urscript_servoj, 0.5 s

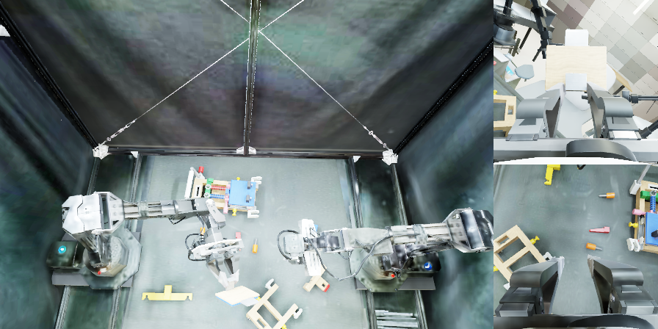R joints 3 -26 34 -3 43 -1, -14 -116 233, 0 61 -79, 100 8 6, 28. L joints 16 9 20 -88 85 -99, -105 46 297, -95 -31 -6, -29 75 60, 26. Camera -215 28 1236, 44 -2 -90, 1 -100 3
servoj([0.0453, -0.4572, 0.5980, -0.0480, 0.7476, -0.0106]) # right
rq_move(140) # right
servoj([0.2809, 0.1507, 0.3511, -1.5369, 1.4828, -1.7337]) # left
rq_move(148) # left

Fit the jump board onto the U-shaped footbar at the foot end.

servoj([0.0468, -0.4596, 0.6016, -0.0480, 0.7454, -0.0093]) # right
rq_move(142) # right
servoj([0.4043, 0.2648, 0.2437, -1.6788, 1.5894, -1.7307]) # left
rq_move(206) # left
